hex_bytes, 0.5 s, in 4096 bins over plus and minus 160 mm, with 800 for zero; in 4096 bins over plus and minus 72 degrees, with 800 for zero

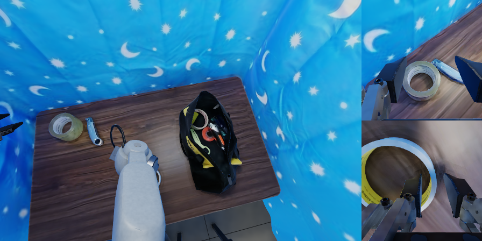R -117 740 54, 2 100 0, 37 -1 93, 27. L -525 491 183, 37 62 69, 88 0 -47, 60. Camera 758, 0 94 35, 100 0 0

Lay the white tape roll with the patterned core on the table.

7F48036DE800800800B5D800800800800800800643
